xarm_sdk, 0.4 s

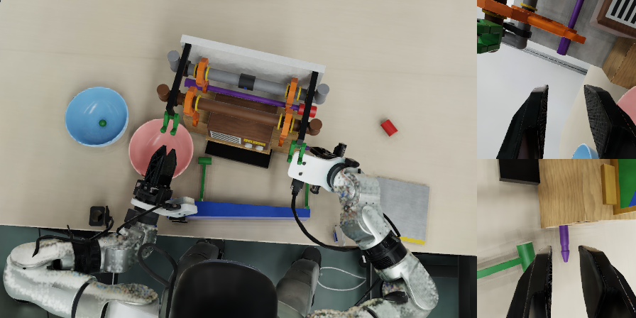R 332 -117 71, 51 41 -76, 86 -16 49, 21. L 282 153 139, 96 -21 18, 10 -35 -93, 29. Camera 77 -5 940, 26 3 -97, 13 -99 0
right.set_servo_cartesian([331.9, -117.4, 71.5, 147.2, -25.6, 94.7])
right.set_gripper_position(213)
left.set_servo_cartesian([281.6, 153.3, 139.2, -79.0, -18.5, -105.6])
left.set_gripper_position(297)

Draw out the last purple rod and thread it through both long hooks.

right.set_servo_cartesian([338.5, -129.6, 62.4, 148.7, -18.3, 93.8])
right.set_gripper_position(212)
left.set_servo_cartesian([270.8, 164.9, 129.2, -84.5, -0.4, -99.8])
left.set_gripper_position(296)
